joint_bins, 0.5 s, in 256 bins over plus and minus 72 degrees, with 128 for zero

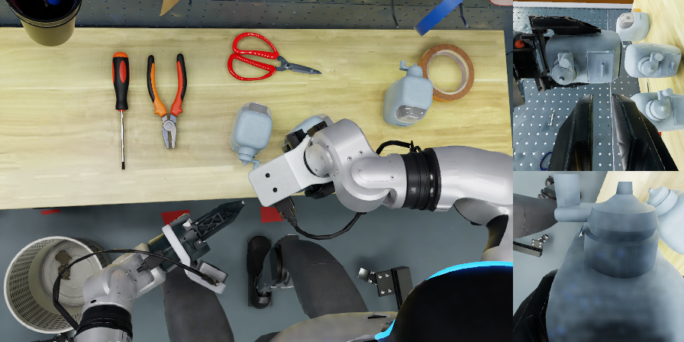R joints -85 -23 80 -7 0 62 71, 223 7 151, -4 2 -100, 89 46 -3, 60. L joints 2 42 -16 14 92 -40 58, 170 95 139, 55 -84 3, 0 -4 -100, 14. Camera 148 202 876, 10 -18 -98, 0 -98 18

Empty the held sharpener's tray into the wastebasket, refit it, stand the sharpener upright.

147 118 111 120 134 149 122 61 147 139 133 130 130 134 147 47
